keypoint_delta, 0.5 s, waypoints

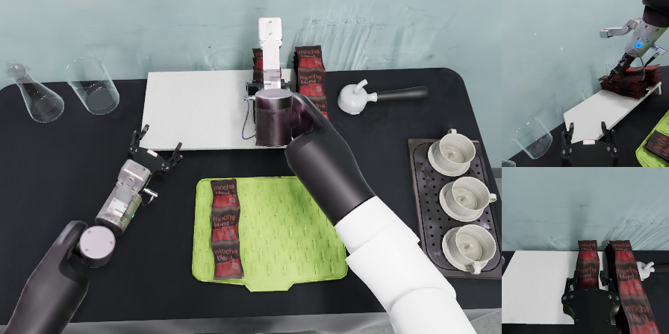R 21 722 547, -1 65 76, 100 0 1, 54. L -207 751 428, 34 12 93, 86 36 -36, 69. Camera 862, -2 90 44, 100 2 0

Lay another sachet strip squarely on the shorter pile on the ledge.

R502510499489502498513501499
